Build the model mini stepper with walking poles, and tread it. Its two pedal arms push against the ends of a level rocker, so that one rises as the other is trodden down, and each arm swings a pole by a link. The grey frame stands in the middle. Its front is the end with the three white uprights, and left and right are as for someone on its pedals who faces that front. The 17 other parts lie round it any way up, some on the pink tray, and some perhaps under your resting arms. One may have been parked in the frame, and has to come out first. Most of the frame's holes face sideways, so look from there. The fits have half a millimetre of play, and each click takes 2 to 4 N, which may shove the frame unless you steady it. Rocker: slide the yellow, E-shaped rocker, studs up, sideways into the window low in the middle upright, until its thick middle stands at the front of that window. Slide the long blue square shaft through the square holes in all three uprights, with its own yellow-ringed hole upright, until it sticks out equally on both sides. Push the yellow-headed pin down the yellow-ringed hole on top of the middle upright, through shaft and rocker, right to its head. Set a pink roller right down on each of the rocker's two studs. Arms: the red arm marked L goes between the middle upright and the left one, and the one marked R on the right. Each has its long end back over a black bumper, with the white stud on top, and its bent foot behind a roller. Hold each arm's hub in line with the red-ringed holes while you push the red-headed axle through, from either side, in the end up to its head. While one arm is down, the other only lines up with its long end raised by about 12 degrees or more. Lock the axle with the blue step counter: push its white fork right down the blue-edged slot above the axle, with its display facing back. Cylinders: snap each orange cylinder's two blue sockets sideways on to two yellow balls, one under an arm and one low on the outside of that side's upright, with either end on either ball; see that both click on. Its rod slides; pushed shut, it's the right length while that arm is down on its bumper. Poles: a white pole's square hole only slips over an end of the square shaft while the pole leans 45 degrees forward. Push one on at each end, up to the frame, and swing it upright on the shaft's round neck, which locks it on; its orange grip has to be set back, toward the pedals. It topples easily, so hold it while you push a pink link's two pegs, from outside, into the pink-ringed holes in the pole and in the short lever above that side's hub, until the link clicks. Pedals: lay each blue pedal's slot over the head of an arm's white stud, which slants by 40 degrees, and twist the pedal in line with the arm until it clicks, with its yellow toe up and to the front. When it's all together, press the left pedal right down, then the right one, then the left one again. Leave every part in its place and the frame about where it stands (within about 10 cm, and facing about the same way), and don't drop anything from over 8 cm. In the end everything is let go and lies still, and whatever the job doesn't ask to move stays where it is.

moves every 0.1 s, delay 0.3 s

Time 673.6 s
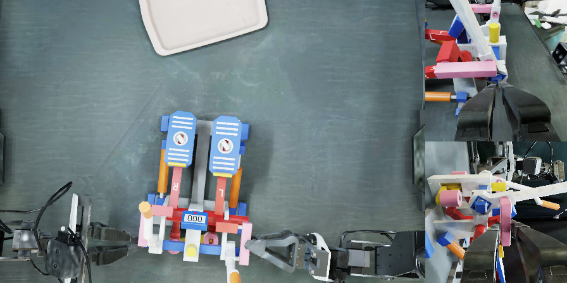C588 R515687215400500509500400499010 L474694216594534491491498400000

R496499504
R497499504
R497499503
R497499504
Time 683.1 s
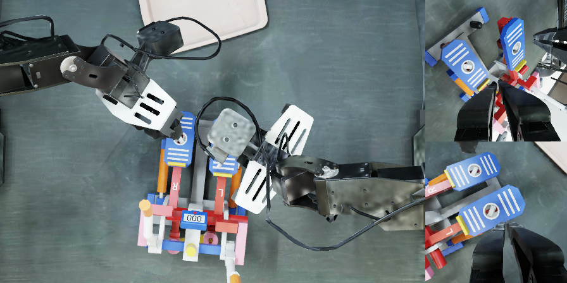C588 R512681257461588528551495586000 L489680260555577468567436462000

R486495504499500503500
R489495504
R491495503500499503500
R491494503500499503500
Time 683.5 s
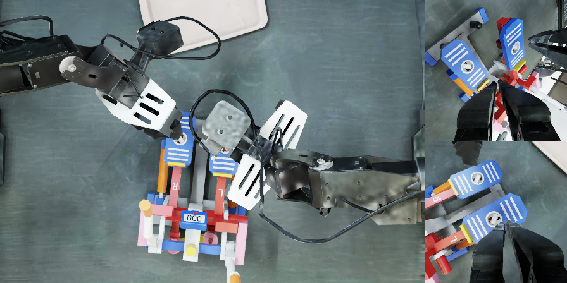C588 R510680258459587527552499585000 L489679260555577468567436462000

R492496503
R492495504
R494497503
R496497501
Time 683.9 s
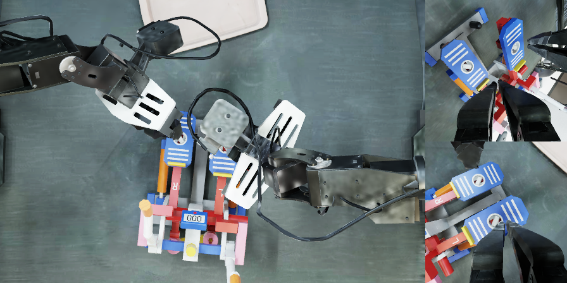C588 R509680258459587526553500585000 L489679260555577468567436462000

R498499500
hold
hold
hold
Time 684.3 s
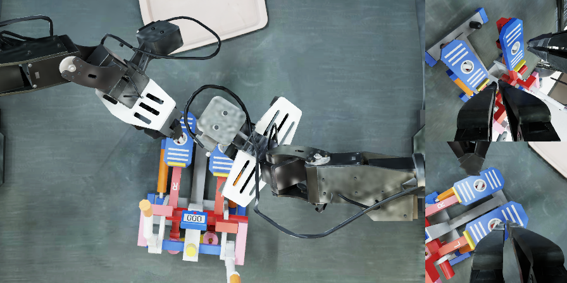C588 R507679259457587526552500585000 L489679260555577468567436462000

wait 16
R500509501
R500519502
R502525504
R503526505
R503526504
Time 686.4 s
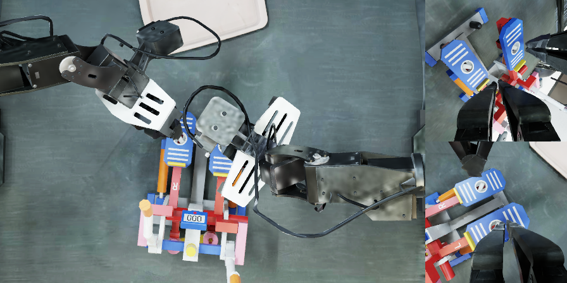C588 R507680259456586526552501586000 L489679260555577468567436462000

R503525504
R504520503
R504518501
R504518501
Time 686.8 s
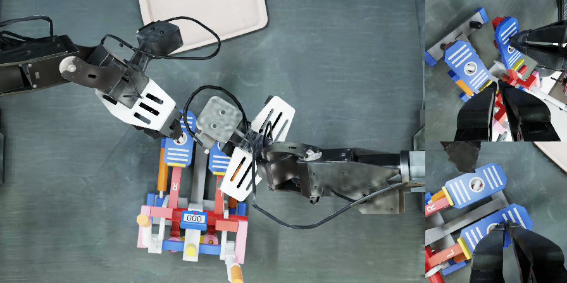C588 R506687260455586526551501586000 L489679260555577468567436462000

R504519500
R505516500
R505513500
R505513500
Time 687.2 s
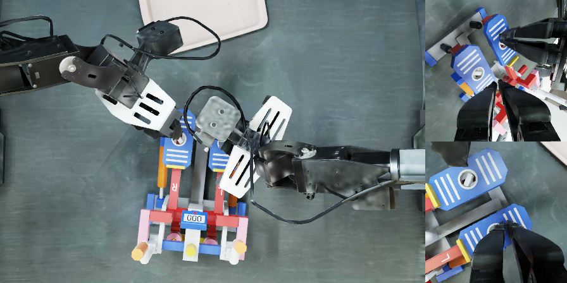C588 R506692261456586526551501586000 L489679260555577468567436462000

R507514500
R506513499
R506512499
R505509499
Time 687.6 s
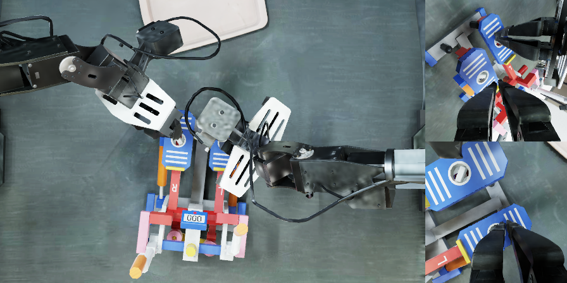C588 R507695261456586526551501586000 L489679260555577468567436462000

R505507499
R505505500
R505505499
R505505499
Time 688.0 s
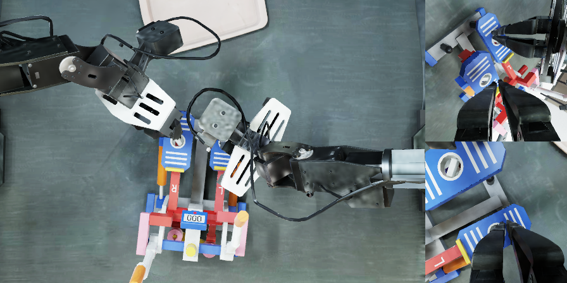C588 R507697261455586526552501586000 L489679260555577468567436462000

R505505500
R505505500
R504505500
R503504499
R503503499
R503503500
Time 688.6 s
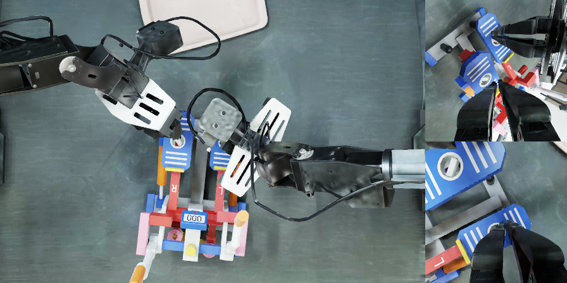C588 R507697261455586526552501586000 L489679260555577468567436462000

R503503499
R503504500
R503503500
R502503501
R502503499
R503503501
R502503500
R502502500
R503503500
R502503500
R503504501
R502503500
R502504500
R503503500
R502502500
R502502500
R503496502
R503488503
R507475508
R508463512
R505465513
R503463515500502503500 L501509500
R500458510499500503500 L501518500
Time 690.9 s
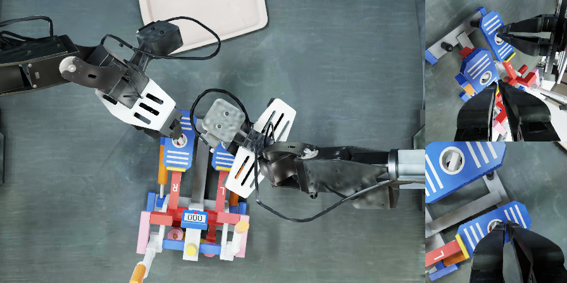C588 R510695260458587525551500586000 L489679260555577468567436462000

R499457509499500503500 L500526502
R499461508499501504500 L499528503
R497473505500500504500 L499528505
R495480503500499504500 L499527506
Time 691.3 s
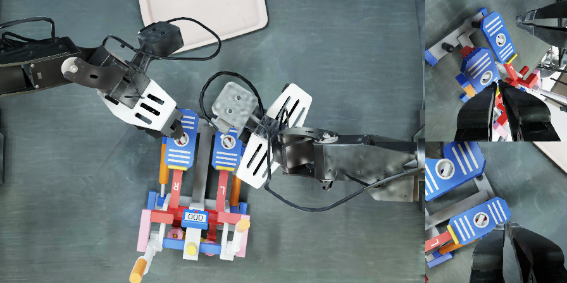C588 R514686265461588525552499585000 L489682260556576468566435462000

R493485501501499504500 L498521504
R493486502501499504500 L498521504
R493486501501499504500 L497520503
R493487501501499504500 L497520502
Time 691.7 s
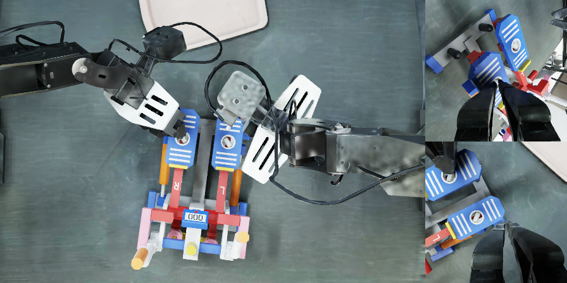C588 R515681266461589525553500585000 L490689260556576468566435462000

R494489501501500503500 L497516502
R496494501 L496516501
R498497500 L496515501
R499499499 L495515501
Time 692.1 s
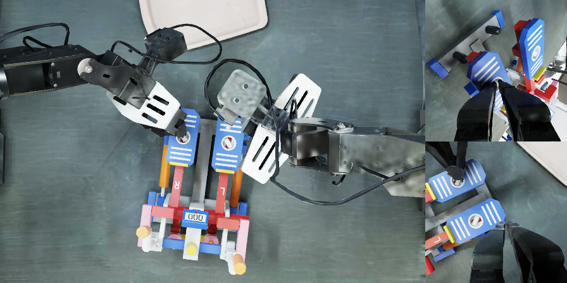C588 R514679266459588525553501585000 L490693261556576468566435462000

L495515501
L495514501
L496511501
L496508501
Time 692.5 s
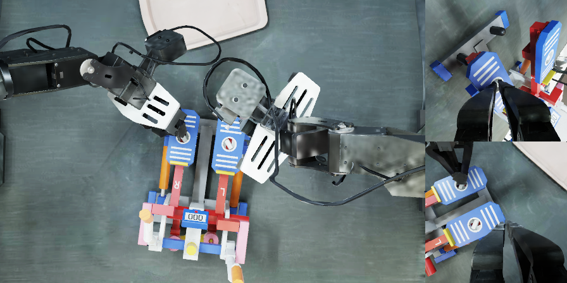C588 R513678266458587525553501585000 L490696261556576468566435462000

L496507501
L496508501
L496507501
L497506501
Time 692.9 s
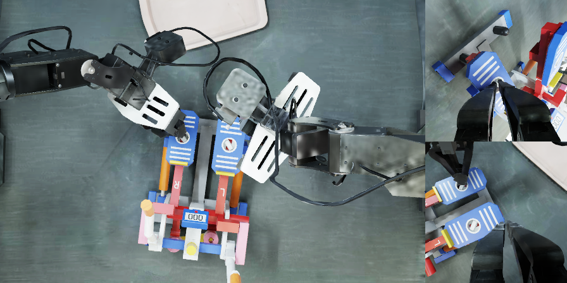C588 R513678267458587526553501585000 L490697261556576468566435462000

L497506500
L498504501
L498504501
L498503501
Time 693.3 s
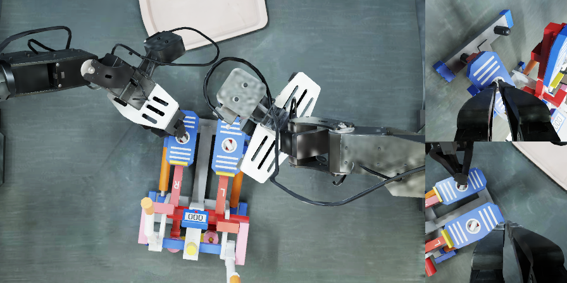C588 R513678267458587526553501585000 L489697261556576468566435462000

L498504502
L498504501
L498504501
L497504501
L498503501
L498504501
L498504501
L499495500500501500500
L501486499
L501473498
L505459498500502500500
L508457498501503498500
R495505493 L507460498501503497500
R490509485 L506460498502502497500
R488511482500501500500 L506468498501501497500
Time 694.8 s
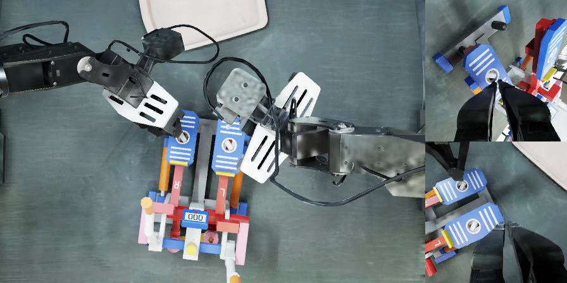C588 R513678267458587526553501585000 L488692261553578466568437463000

R486510484 L506477499501501497500
R489510490 L506485498501501497500
R492511494 L506486497501500497500
R494513499 L506487498501500497500
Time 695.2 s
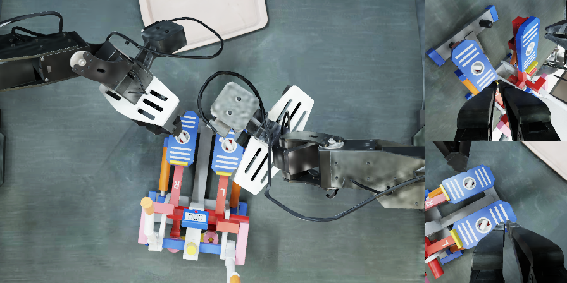C588 R511681262458587526554501584000 L488684261552578466568438461000

R497515501 L506487498501500496500
R500521503 L504490498500500497500
R501525504 L503494498
R501520504 L502496499
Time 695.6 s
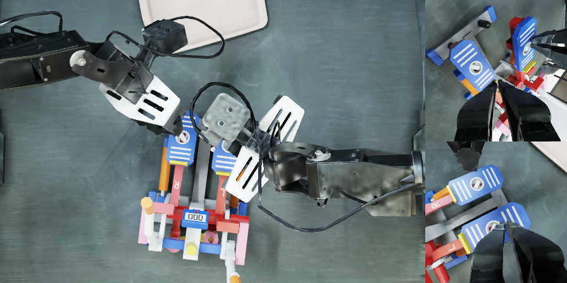C588 R509684260457587526554501584000 L489683261552578466568438461000

R503520504
R503520503
R503520504
R503517502
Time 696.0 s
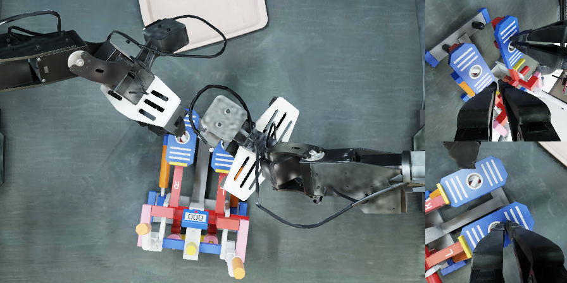C588 R508689260456586526553502585000 L490681261554577466566436461000

R503514502
R504514502
R504514502
R505514501
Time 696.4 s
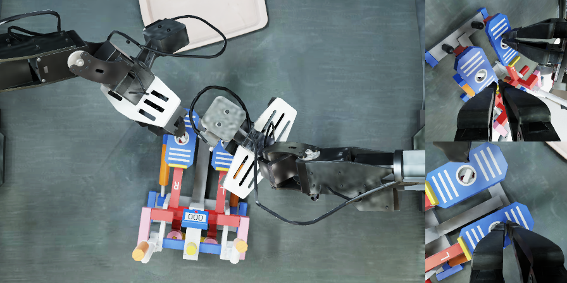C588 R508693260456586526553502585000 L490680260554577466566436461000

R505514501
R504511501
R503508502
R503507502
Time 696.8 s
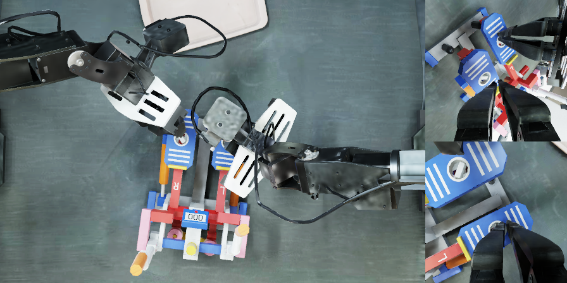C588 R509696260456586526554502584000 L490680260554577466566436461000

R502506501
R503506501
R503506502
R502504501
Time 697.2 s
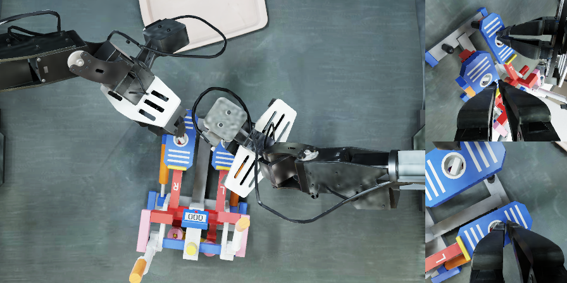C588 R509697260456586526554502584000 L490680260554577466566436461000

R502502501
R502502501
R502501501
R502501502
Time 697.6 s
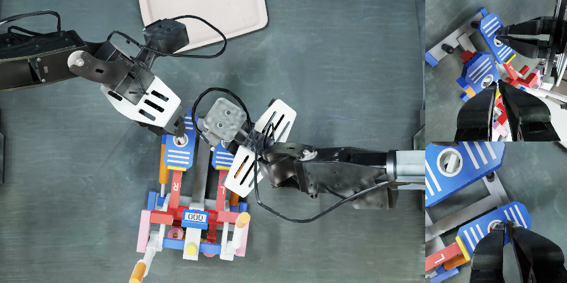C588 R509698260457587526554501584000 L490680260554577466566436461000

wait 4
R500502501
R500504501
R501504501
R501504501
R501503501
R501503502
R500503501
R501504501
R501503501
R501502502
R501503501
R500502501
R501503501
R500502501
R500503501
R501503501
R501503500
R504494503 L499491500
R506486505 L498481499501501500500
R511474509 L494481497504502499500
R515463513 L490486494507503498500
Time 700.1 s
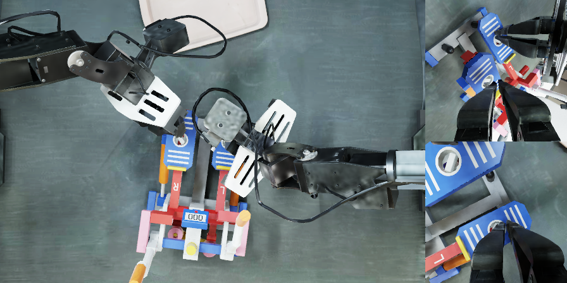C588 R509698260457587526554502584000 L490680260554577466567436461000

R513466515 L491491493506503498500
R513466517 L483497489509504498500
R511465511 L475500486513506498500
R508466503499498503500 L469500483517508496500
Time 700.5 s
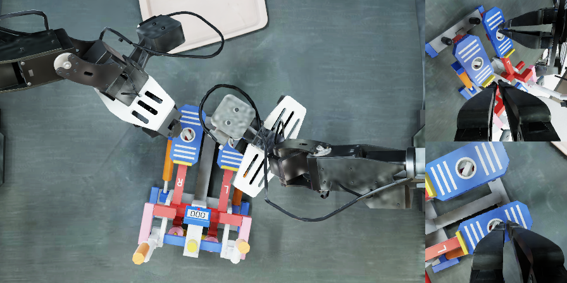C588 R513691262459587525553501585000 L489674260555578469564437457000

R505468499499497504500 L467500483518509495500
R503477492499494505500 L466502486519510494500
R502482486498492507500 L466503487519510494500
R505486478498488508500 L468504489518510493500
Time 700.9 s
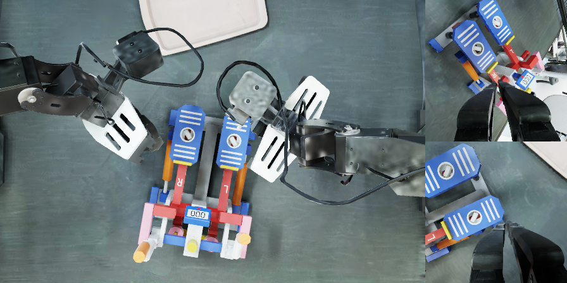C588 R519683266460588526554500584000 L481671255557579478558442442000

R507487471497484510500 L469505490518511492500
R509486466497482512500 L471506492517511491540
R511487462497481513500 L472506492517511491540
R513488463498481514540 L474507492517511490540
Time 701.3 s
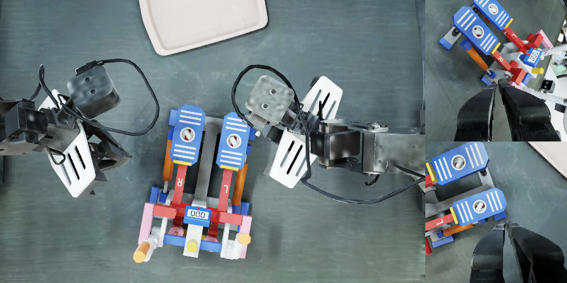C588 R522679263453586519546505589000 L470669251563577488544452424000

R514488464499481515540 L475508493516512490529
R515488466500482517540 L476509493516512489516
R516487468500483518529 L478509493516512489507
R518489471501485518516 L479511491515513489500
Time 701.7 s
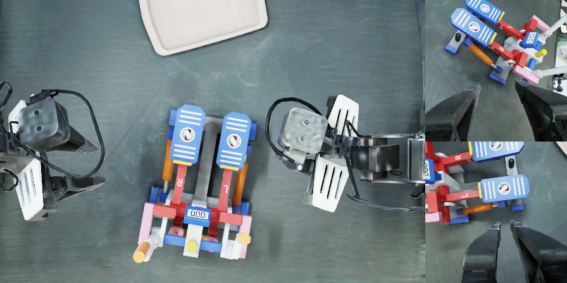C588 R528676252440580505524512596019 L461668248573569494527463411047

R519490474501486518506 L480512491514513489500
R511492482501491513500 L488511495509509494500
R511494487501493512500 L489512494509508494500
R513495489502493513500 L489513494509508494500
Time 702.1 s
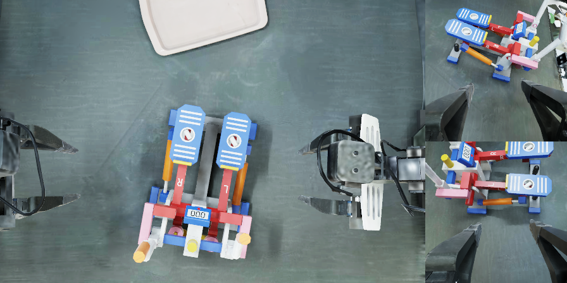C588 R535673243425566493502513599058 L453667245583556494509476403058

R512494489502493513500 L489512492508509494500
R510495492502495511500 L491512493507508496500
R509497494502496509500 L493512495506507496500
R508498495502497508500 L493512495506506497500
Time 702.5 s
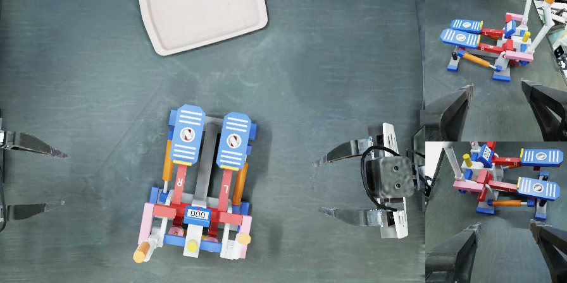C588 R541672239417555487491509599058 L449668243588547490497486401058

R507497495501497508500 L494512495505505498500
R505497496502498507500 L495512495505505498500
R505498497502498507500 L495513495505505499500
R506499498502498506500 L495512495504505499500
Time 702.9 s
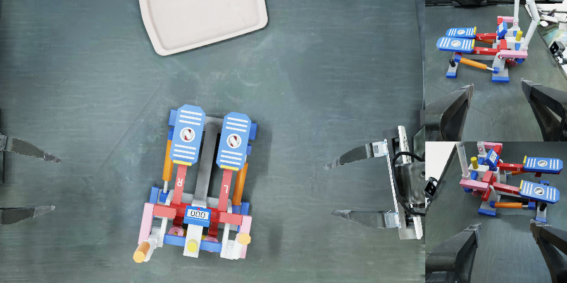C588 R545671238412546486487505599058 L447668241590541487489493401058

R503499498502498504500 L497511496503503500500
R500498497501498503500 L499511498502502502500
R498497497 L500511499502501503500
R498498496 L500511499501501503500
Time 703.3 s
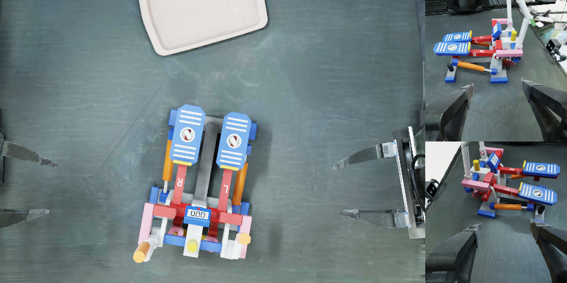C588 R547671239410540486486502599058 L445669240592536484484497401058

R498498497 L500511499501501503500
R498498497 L500511500501500503500
R498498498 L500510501501500503500
R498498498 L500507501
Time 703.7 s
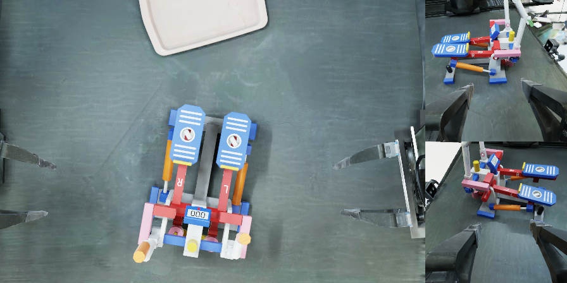C588 R548671238409539486485501599058 L445669239592536482482498402058

R499499499 L500503501
L500502501
hold
hold
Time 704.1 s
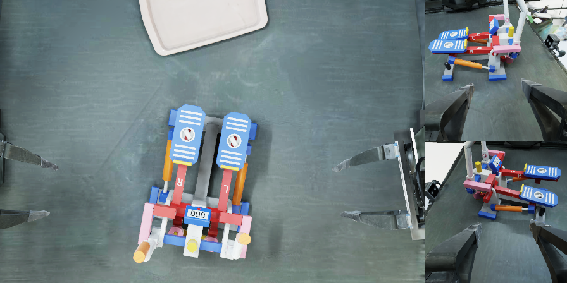C588 R548671238409538485484501599058 L445671239591538482482498402058

hold
hold
hold
hold
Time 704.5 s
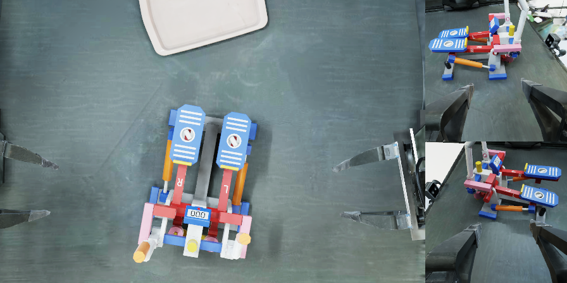C588 R547671238409538485484501599058 L445671239591538482482498402058

hold
hold
hold
hold
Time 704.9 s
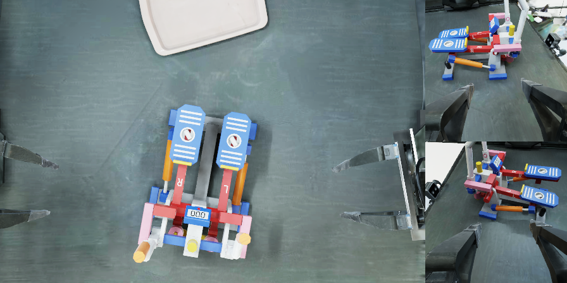C588 R547671238409538485484501599058 L445671239591539482482498402058

hold
hold
hold
hold
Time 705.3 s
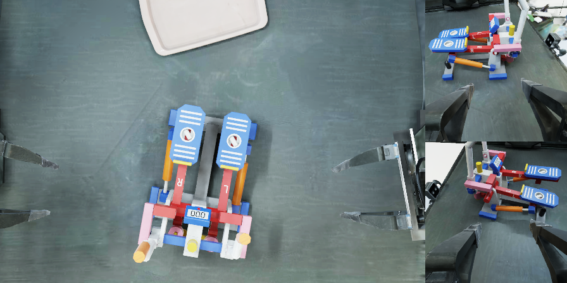C588 R547671238409538485484501599058 L445671239591539482482498402058

hold
hold
hold
hold
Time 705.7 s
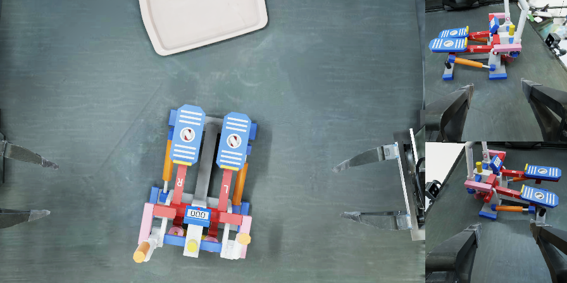C588 R547671238409538485484501599058 L445672239591539482482498402058

done
